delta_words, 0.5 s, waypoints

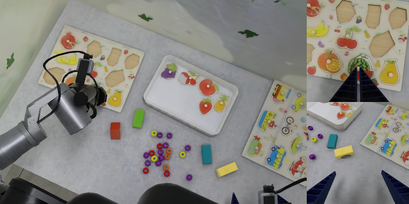R 282 1037 16, -8 71 70, 99 0 11, 103. L -195 1086 342, 7 87 49, 99 1 -16, 7. Camera 1119, 0 96 27, 100 0 0

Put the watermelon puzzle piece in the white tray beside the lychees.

R open 1 L right 106 up 36 cw 9 tipright 1 close 7
